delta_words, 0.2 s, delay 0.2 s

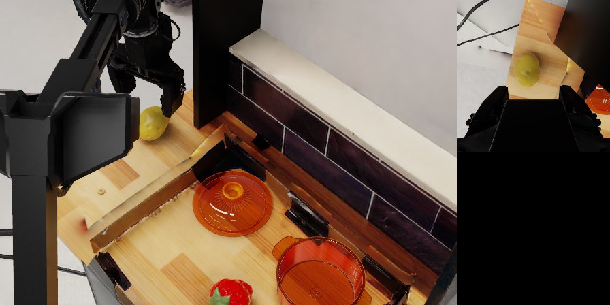R -92 532 532, 2 100 -1, 86 -3 -51, 56. Camera 610, 0 77 64, 100 0 0

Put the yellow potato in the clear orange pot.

R left 4 down 1 away 2 tipleft 1
